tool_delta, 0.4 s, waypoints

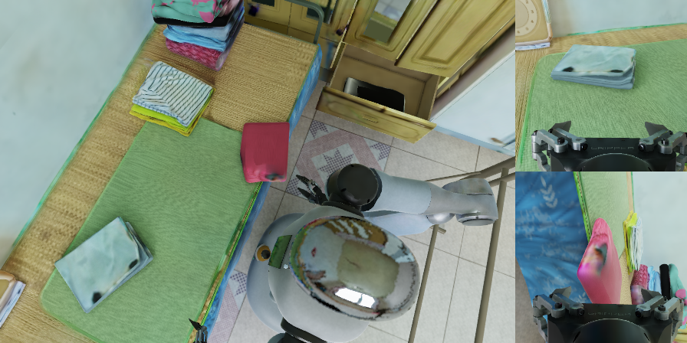R 161 1162 326, -70 32 63, -19 -94 27, 99. L -255 1054 -205, -66 58 48, 60 2 80, 103. Camera 1233, 0 95 30, 100 0 0

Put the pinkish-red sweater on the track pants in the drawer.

R520489496497502506501
